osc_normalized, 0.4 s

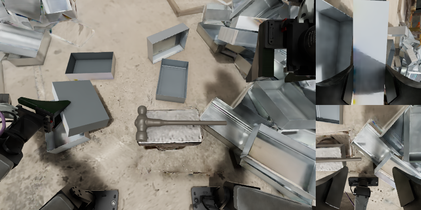R 273 -266 302, 45 -1 -89, -2 -100 0, 87. L 290 305 113, 90 -21 -39, 27 -44 86, 50. Camera 78 1 559, 44 -3 -90, -2 -100 2

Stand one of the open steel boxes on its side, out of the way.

[0.000, 0.000, 0.000, 0.000, 0.000, 0.000, -1.00, 0.003, 0.002, 0.002, 0.008, -0.012, 0.000, 0.74]
